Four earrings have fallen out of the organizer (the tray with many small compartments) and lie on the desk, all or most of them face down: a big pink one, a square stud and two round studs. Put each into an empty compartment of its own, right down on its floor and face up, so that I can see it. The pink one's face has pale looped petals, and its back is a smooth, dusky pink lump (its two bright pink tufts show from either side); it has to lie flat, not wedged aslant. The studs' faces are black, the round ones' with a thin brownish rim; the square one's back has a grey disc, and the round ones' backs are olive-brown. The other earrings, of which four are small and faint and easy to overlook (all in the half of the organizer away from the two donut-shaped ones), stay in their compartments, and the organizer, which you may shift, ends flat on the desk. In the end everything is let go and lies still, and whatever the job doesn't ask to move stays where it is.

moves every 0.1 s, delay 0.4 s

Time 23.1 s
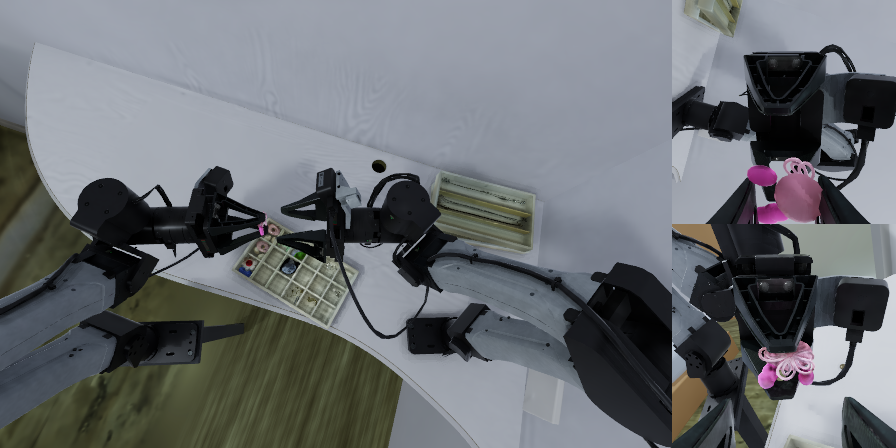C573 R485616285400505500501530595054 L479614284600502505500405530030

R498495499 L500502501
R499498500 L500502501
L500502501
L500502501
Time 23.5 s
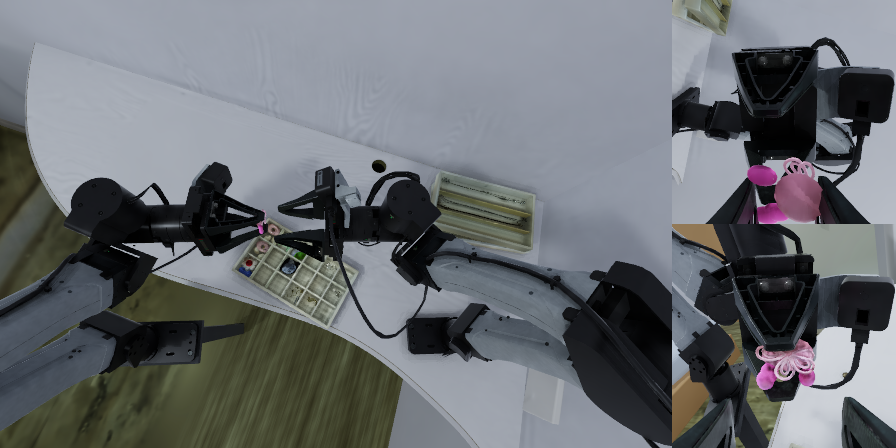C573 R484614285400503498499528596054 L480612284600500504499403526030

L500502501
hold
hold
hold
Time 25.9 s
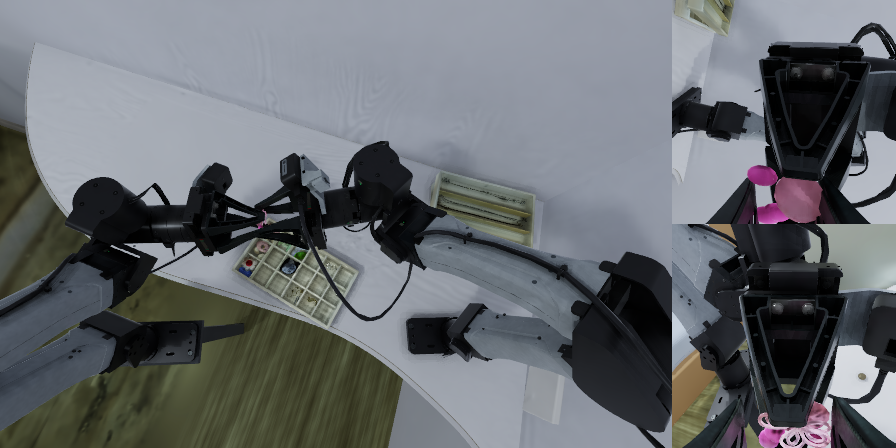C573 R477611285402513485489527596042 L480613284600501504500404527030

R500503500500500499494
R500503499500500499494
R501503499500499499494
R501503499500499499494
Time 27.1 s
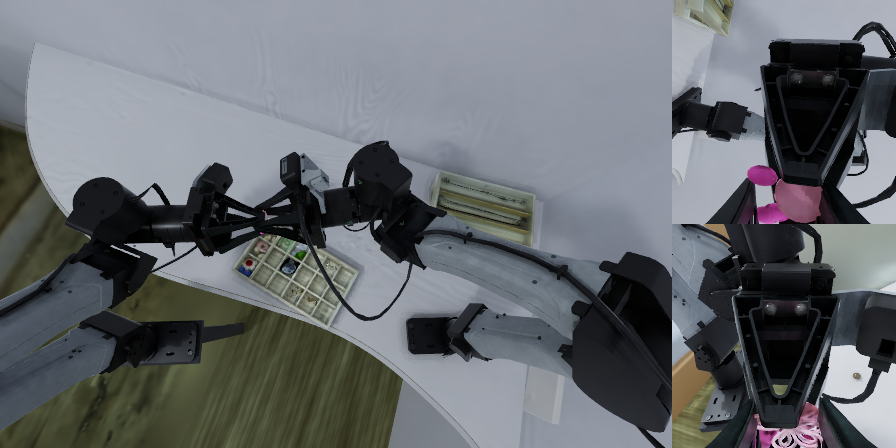C573 R477611286402513487490526596030 L480613284600501504500404526030

R500502499
R500502499
R500502499
R500502499
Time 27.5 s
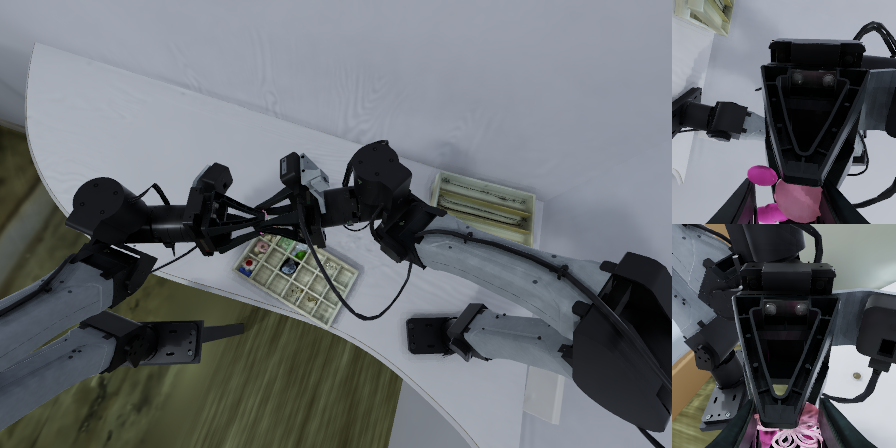C573 R477612286402514486490526596030 L480613284600501504500404526030

R501502499
R501502499
R500502499
R500502499
R500502499
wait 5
L500499501500500500525
L500499501500500500525
L500499500500500500515
R500492502501501503500
R500491502502501503500
R500491502502501503500
R500491502502501503500 L491499499502498500500
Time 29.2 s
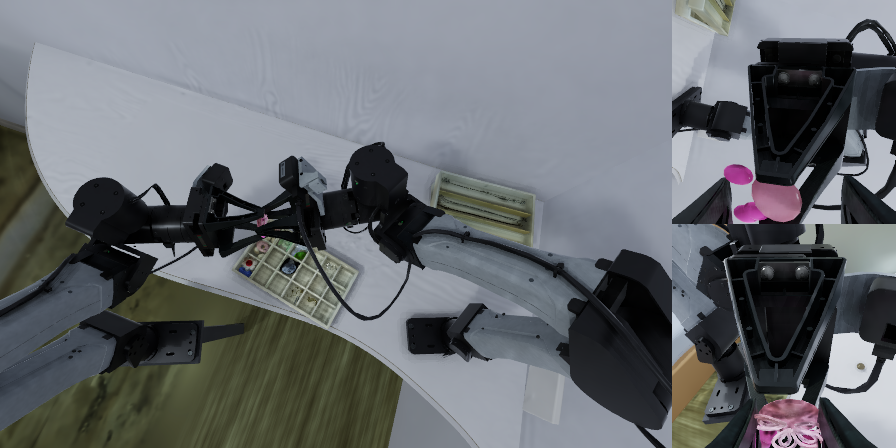C573 R477614285402516485490528595030 L480613284600501504500404527054

R500491502502501503500 L483499497503496501500
R507492503 L472498500505492503500
R514495503 L466500504506489505500
R515505499495503493500 L467502513507487509500
R513514497490505487500 L471505520505486511500
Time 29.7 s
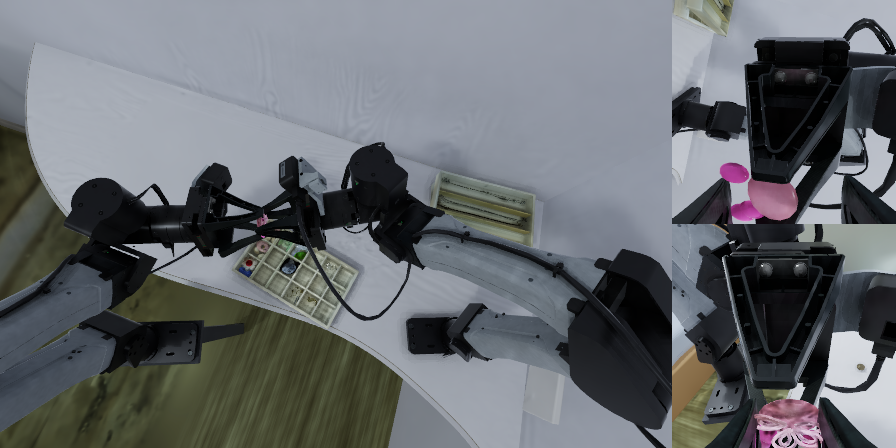C573 R477614285402515485490527596030 L479612284600500505499403526054

R510523494487507480500 L475502527506486514500
R509531495486509476500 L476500529507485515500
R508533495486509473500 L475500529507484517500
R508530496488510473500 L474501527507483518500
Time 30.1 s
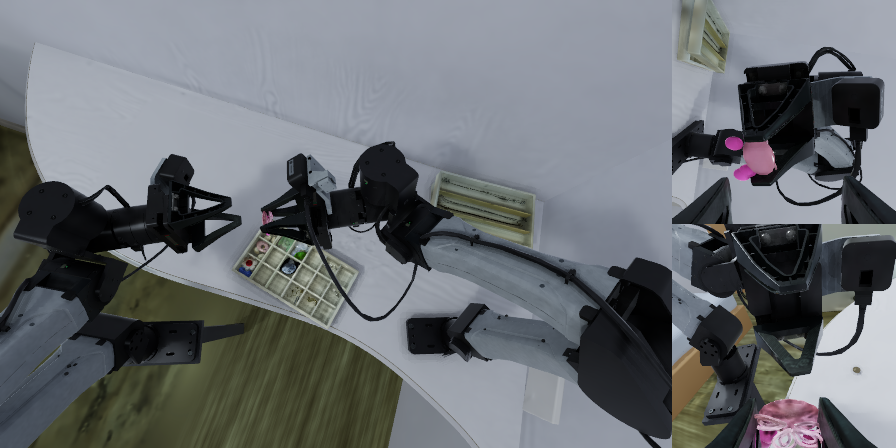C573 R479612285402515487491527596030 L468608288598502521499401515054

R510529496491509472500 L471502523507484520500
R511529495492509472500 L470502520506484521500
R513530495493508471500 L469503517505486523500
R513531495495508470500 L470503514505487524500
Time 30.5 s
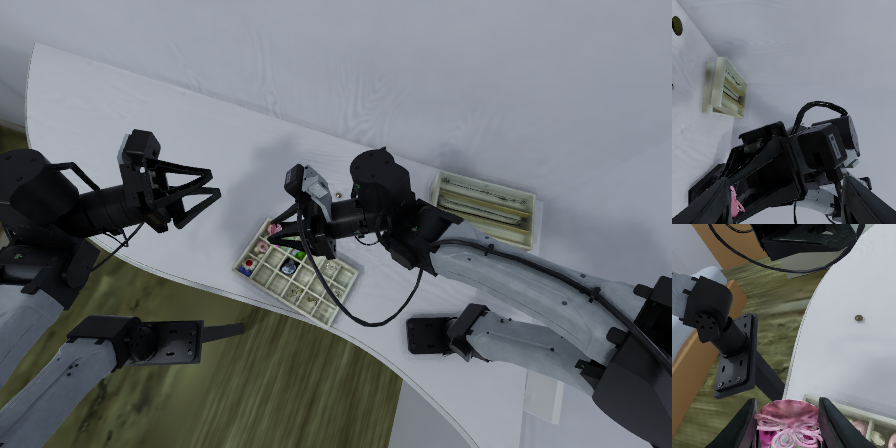C573 R482620283406533489504541591030 L461604297592511537510401506054

R514534495496507468500 L469504513504488525500
R515537495496506467500 L468506512502489526500
R517538495497506466500 L467506510500490527500
R519537494498505466500 L467505508499491528500
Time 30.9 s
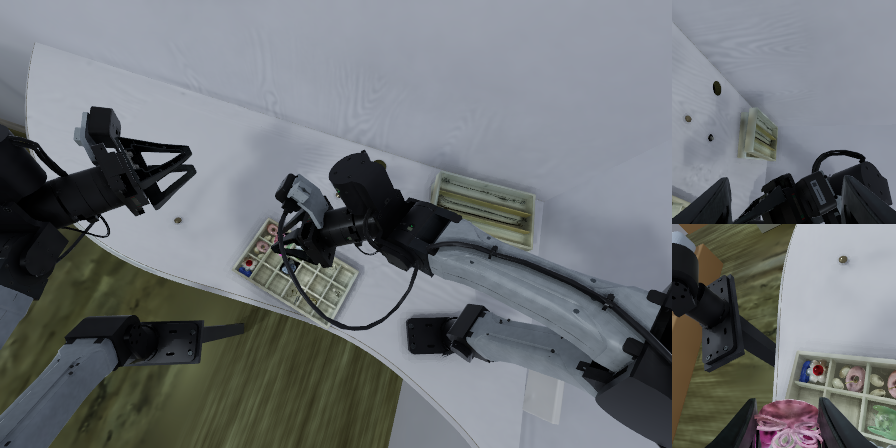C573 R483627280416554491521546586030 L452601305581523554528404500054

R519535493500504467500 L466505505498493528500
R520534493501504467500 L465506502497494529500
R521533494503503467500 L465507500495495529500
R522532494504502467500 L466506498493496529500
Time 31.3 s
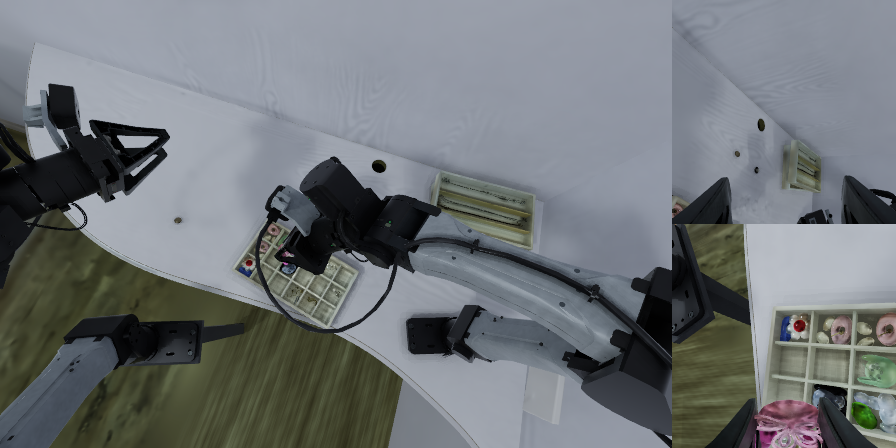C573 R485635278434574492536541584030 L443599309566537565550413499054

R523531495505501467500 L466505497492498529500
R524531495505500467500 L466505496491499529500
R524531494506499467500 L466506493489500529500
R525530493507498467500 L467506490487502528500
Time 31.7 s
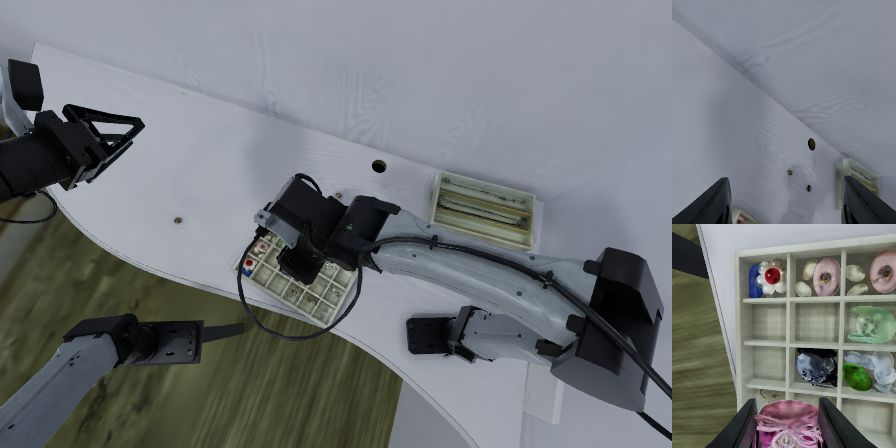C573 R487645275457590492547529583030 L434596312549551570571429502054

R523520496506499475500 L467505488486503528500
R520510500505500483500 L467504486485504527500
R517502503503501489500 L470505483484505525500
R513500504502501492500 L473505483484505521500
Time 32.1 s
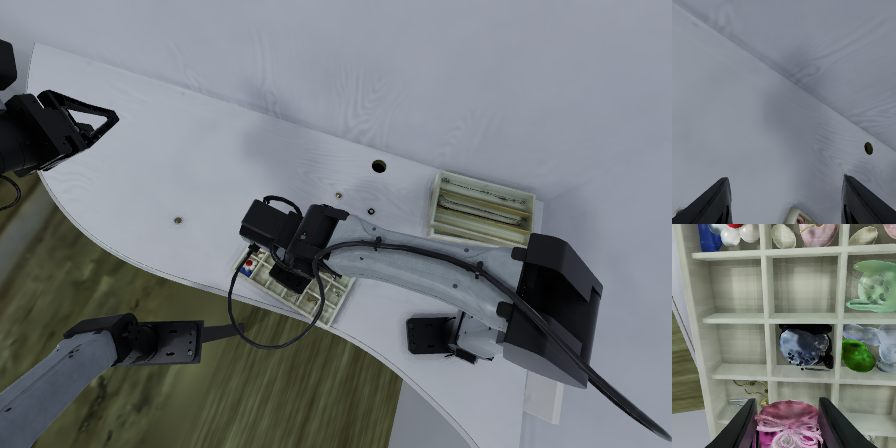C573 R489654272483598495551513585030 L424594313532565569587451506054

R511499503501501493500 L478507483484505518500
R510500502501501494500 L485508486487504512500
R509501501500500495500 L488508486488504510500
R508502501500500496500 L489507487490504508500
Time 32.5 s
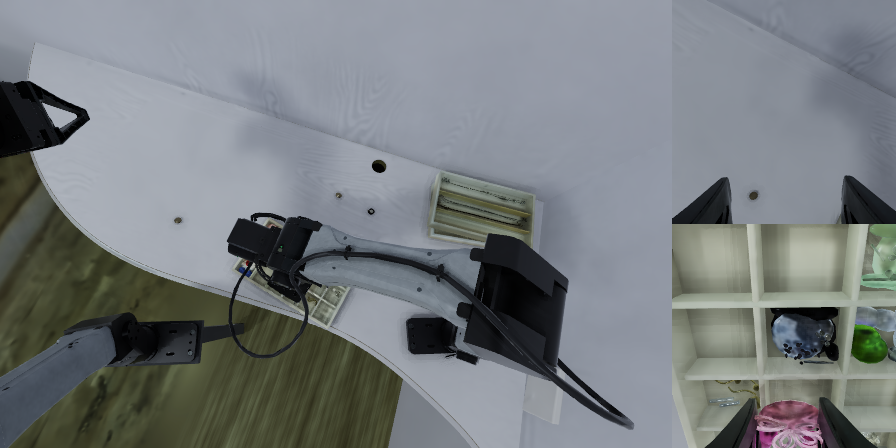C573 R491658270495600498551504586030 L415591312515577563597475508054

R505502500500500497500 L488504489490504508500
R502501501 L489504490490503507500
L489504491490504507500
L490505490490503507500
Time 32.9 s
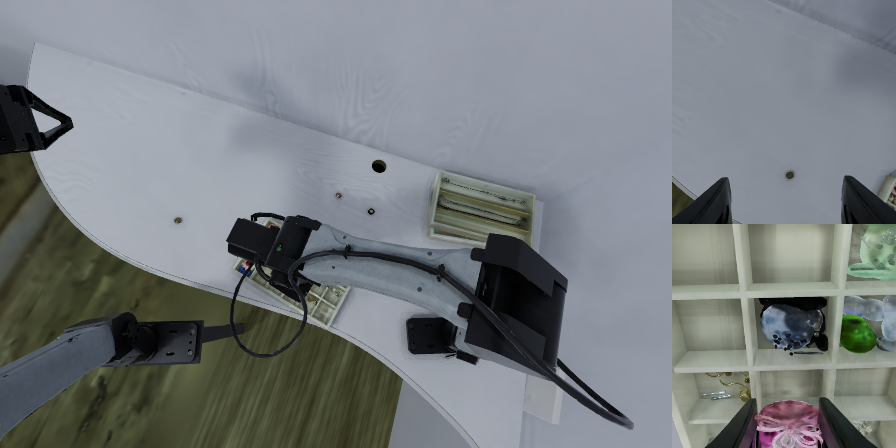C573 R493658270499600499551501586030 L411591310506583556599488506054

L492505491492503505500
L495505493493502503500
L497505494494502502500
L498505495495501501500
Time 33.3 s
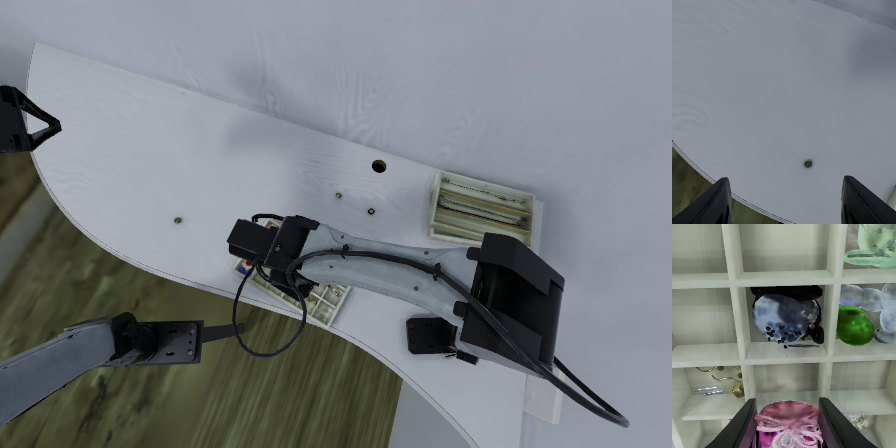C573 R494658270501600499551500586030 L408590308501586551600496504054

L498506496496501501500
L499505496496501500500
L499505497496501500500
L499504498
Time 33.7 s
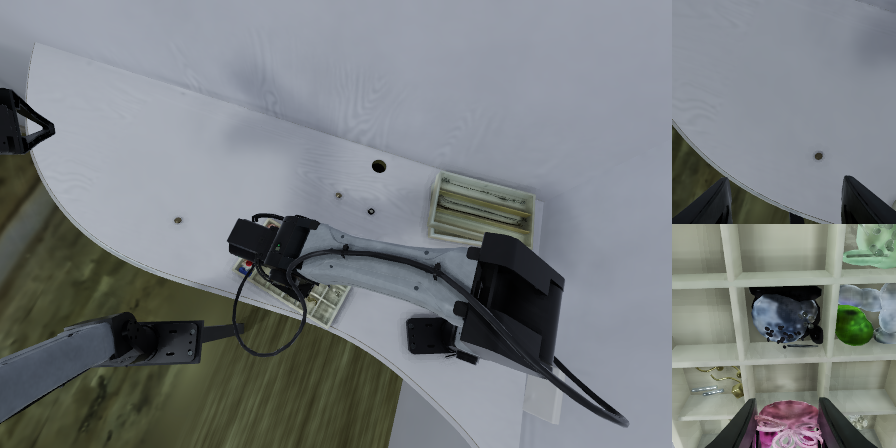C573 R494658271501600499551500586030 L406590307499587549600500503054

hold
hold
hold
hold
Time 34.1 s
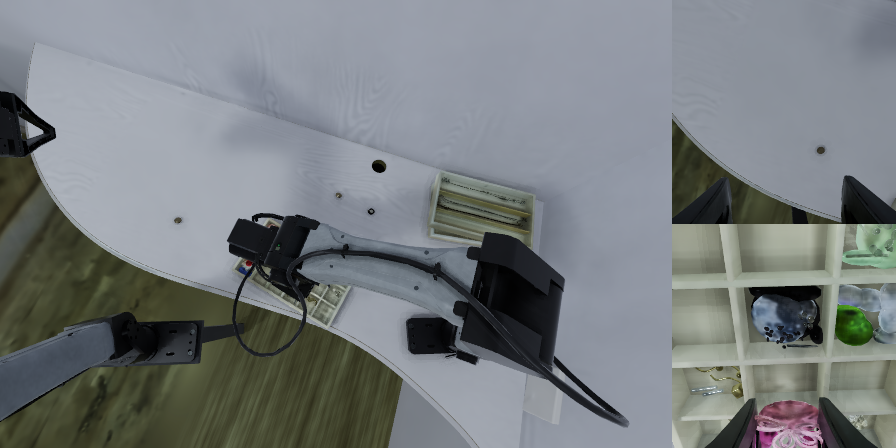C573 R494658271501600499551500586030 L406591307499589546600500502054

hold
hold
R497501501500499500500
R495502502500498500500
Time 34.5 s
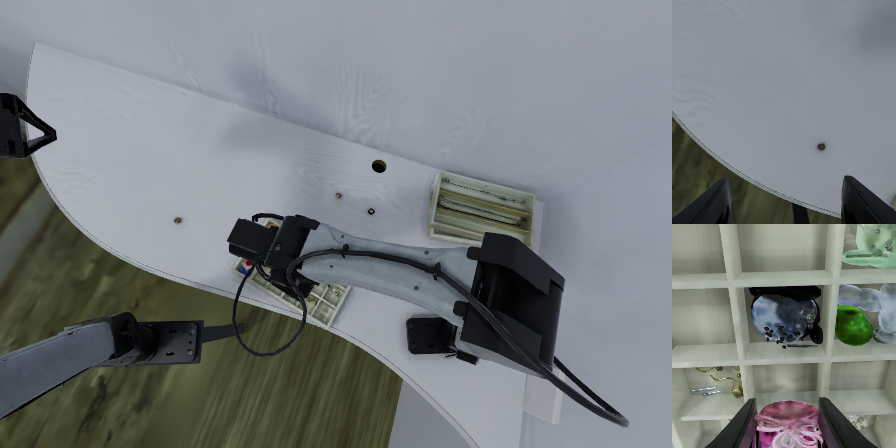C573 R494658271501600499551500586030 L406592306499589545600500502054

R494504502
R496506502499497500500
R499506501
R499506500
R500506499
R501507498
R502506498
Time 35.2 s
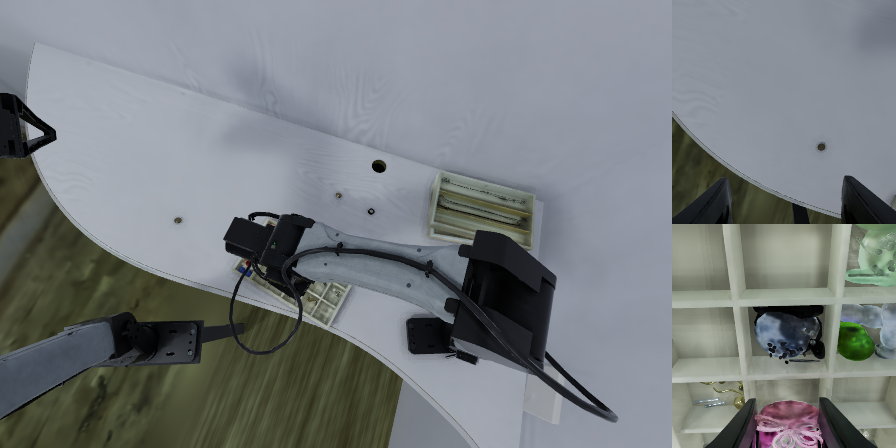C573 R493659272501600499551500586030 L406592306499589545600500502054

R503506497
R504505497
R504505497
R504505497
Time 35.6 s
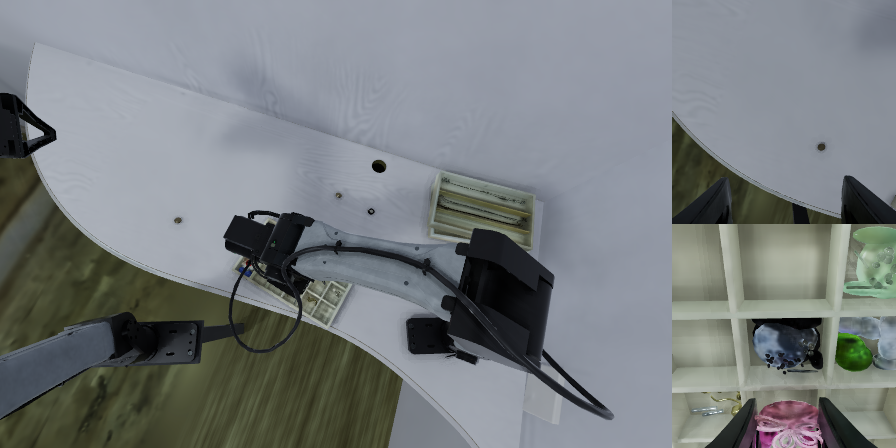C573 R492659272500600500550501586030 L406592306499589545600500502054

R504505497
R504504498
R503502498
hold
hold
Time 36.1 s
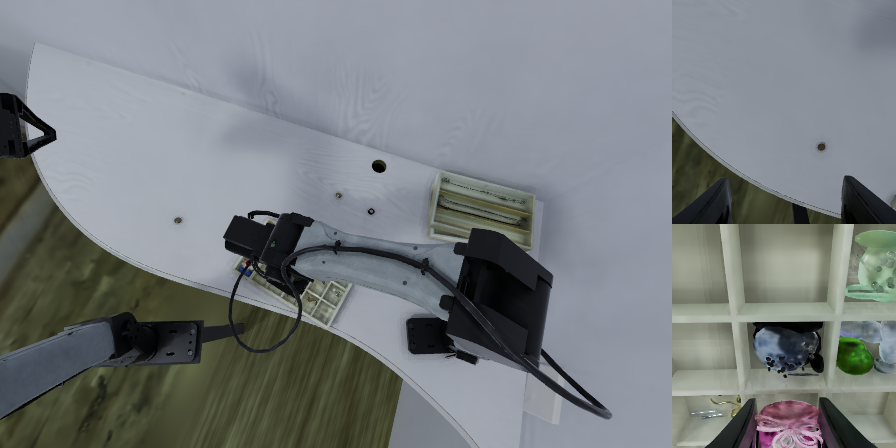C573 R492660272500600500550501587030 L406592306499589545600500502054

hold
R500500499500500500514
R500500499500500500506
hold
hold
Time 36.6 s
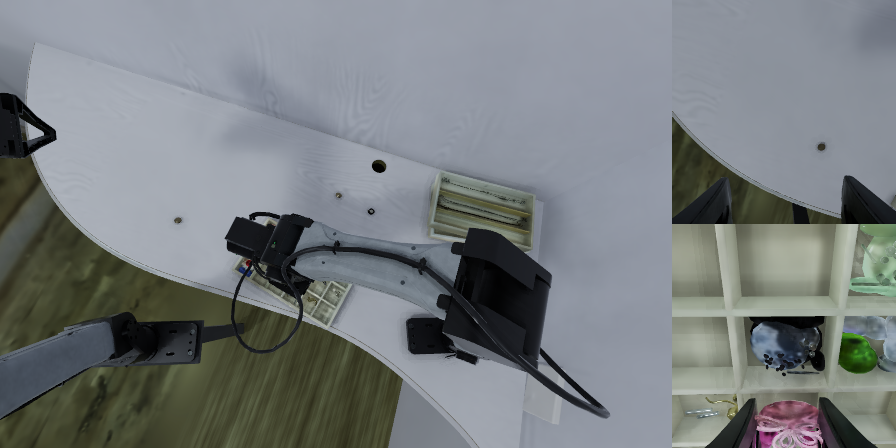C573 R492661272501600499549500587030 L406592306499589545600500502054

hold
hold
hold
hold
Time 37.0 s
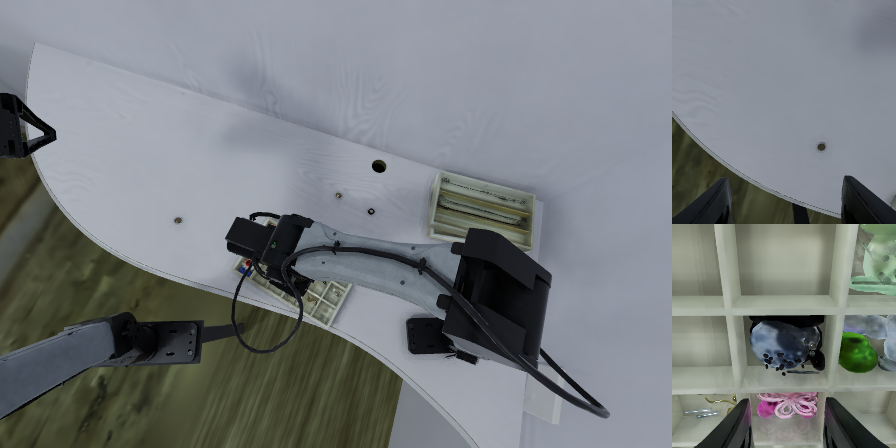C573 R493661272501600499549500587037 L406592306499589545600500502054

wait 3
R500494500
R500489500
R500480500
R500472500
R501466508507504505500
R504464514513507510500
R509469520518510514500
R510478526521512515500
R508487531522513516500
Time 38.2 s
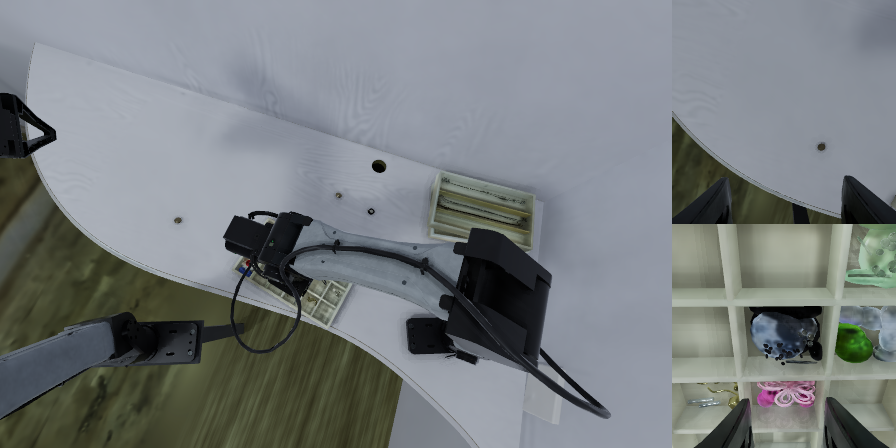C573 R493658272502600499549500587037 L406592306499589545600500502054

R505490535523514517500
R504489538523515519500
R502485541524516520500
R501484542524517521500
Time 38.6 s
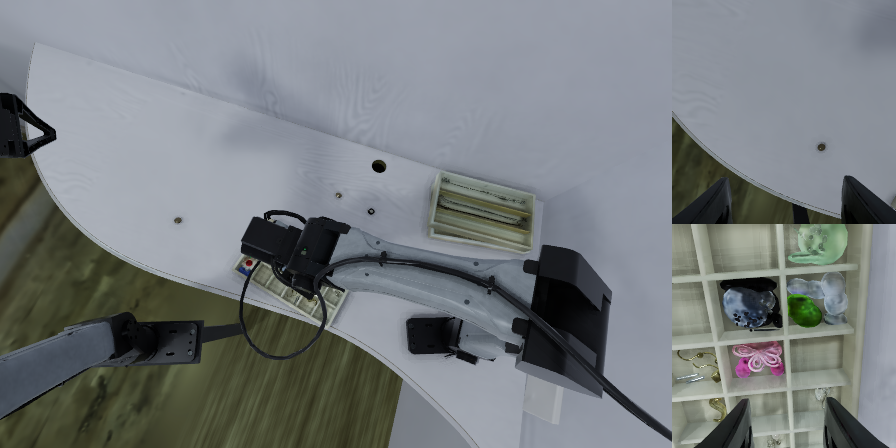C573 R498652274494599512556494583037 L406592306499589545600500502054

R500483542524517521500
R502483542524517521500
R502481542524518522500
R502479543524518523500
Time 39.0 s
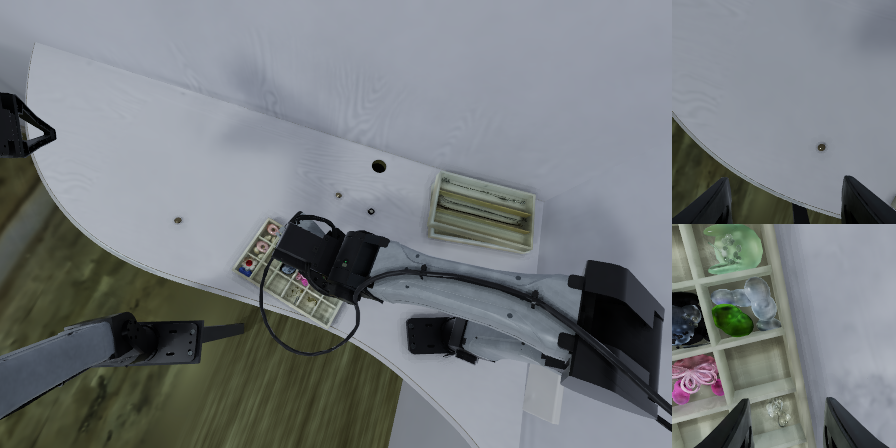C573 R504654282486594531566486574037 L406592306499589545600500502054

R502478543524519523500
R501477544524519524500
R501476544524519524500
R500476543524519525500
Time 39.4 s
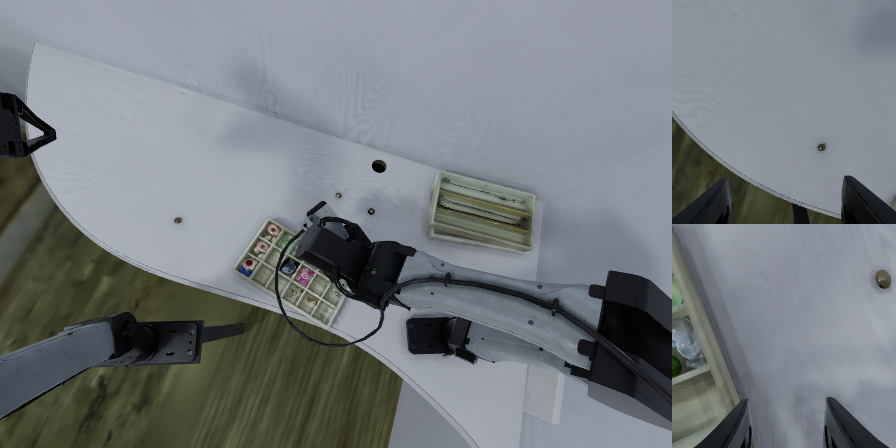C573 R509655290481585550578482560037 L406592306499589545600500502054

R499477543524520525500
R497486538521517522500
R497493532517515519500
R495491524514511516500
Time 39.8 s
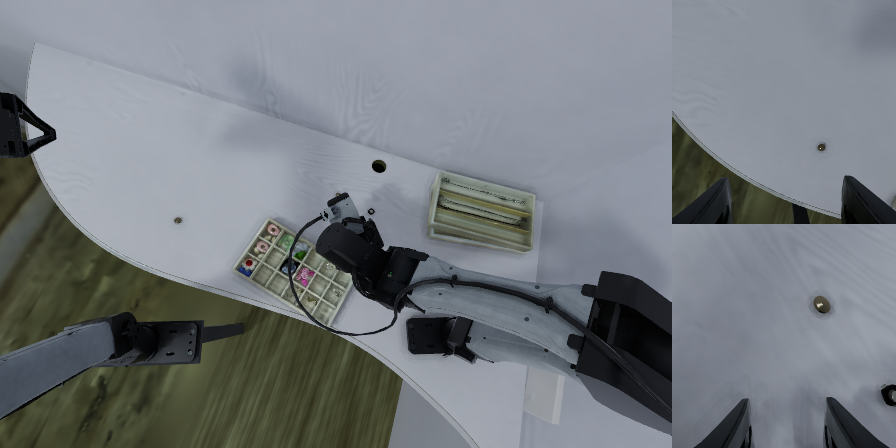C573 R514656299479572567588485544036 L406592306499589545600500502054

R494488520513509515500
R494488518512507513500
R496491516510507511500
R498491514508506509500
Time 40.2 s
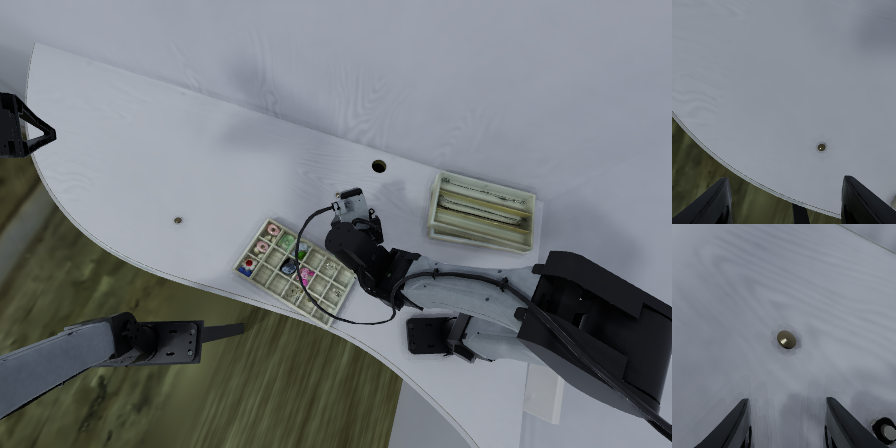C573 R516659307481559578595490531036 L406592306499589545600500502054

R498490513508506509500
R498491512507506509500
R499495511507506508500
R500496511506506507500
